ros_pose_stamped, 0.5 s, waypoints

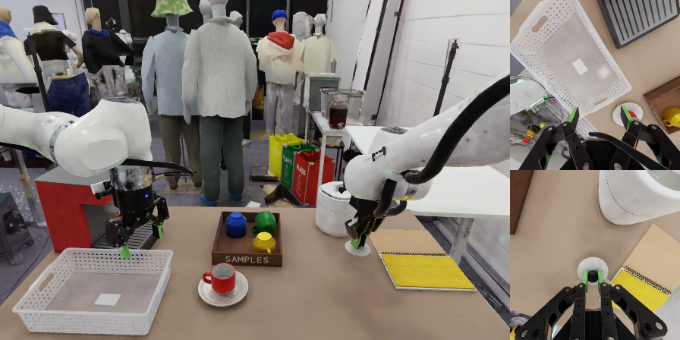R 520 -322 75, 12 8 -99, 50 -87 -1, 21. L 376 233 152, -1 1 -100, 83 -55 -1, 82. Camera -240 -25 624, 92 0 -40, 1 -100 1
right_pose: {position: {x: 0.5200, y: -0.3222, z: 0.0746}, orientation: {x: -0.964, y: -0.258, z: -0.069, w: 0.022}}
right_gripper: {position: 0.0215}
left_pose: {position: {x: 0.3764, y: 0.2333, z: 0.1519}, orientation: {x: -0.881, y: -0.473, z: 0.001, w: 0.004}}
left_gripper: {position: 0.0822}

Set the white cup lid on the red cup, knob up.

right_pose: {position: {x: 0.4939, y: -0.2581, z: 0.1071}, orientation: {x: -0.963, y: -0.256, z: -0.084, w: 0.025}}
right_gripper: {position: 0.0002}
